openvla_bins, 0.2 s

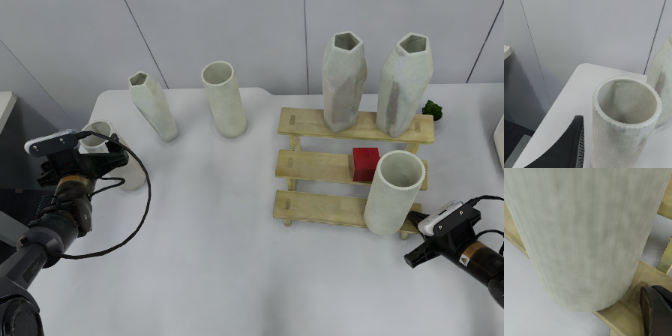R 327 101 817, -38 -37 85, 84 -53 14, 0. L -321 -40 805, -17 -55 82, 96 -29 0, 97. Camera 862, -14 -50 -86

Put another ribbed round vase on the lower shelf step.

128 128 128 128 128 128 0 127 128 128 129 128 128 250
